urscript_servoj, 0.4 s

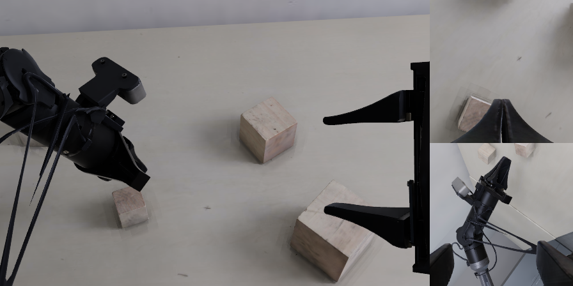R joints 6 63 -46 65 58 49, 235 -109 297, 38 81 -45, -77 0 -64, 69. L joints -16 109 -73 -34 49 50, 363 96 109, 11 -47 -87, -74 -62 24, 0. Camera -18 12 686, 59 -3 -81, -5 -100 0
servoj([0.1035, 1.0918, -0.8071, 1.1336, 1.0087, 0.8520]) # right
rq_move(78) # right
servoj([-0.2850, 1.9010, -1.2724, -0.5920, 0.8637, 0.8802]) # left
rq_move(255) # left

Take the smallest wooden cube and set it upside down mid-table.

rq_move(80) # right
servoj([-0.2985, 1.9017, -1.2804, -0.4913, 0.8742, 0.9310]) # left
rq_move(69) # left
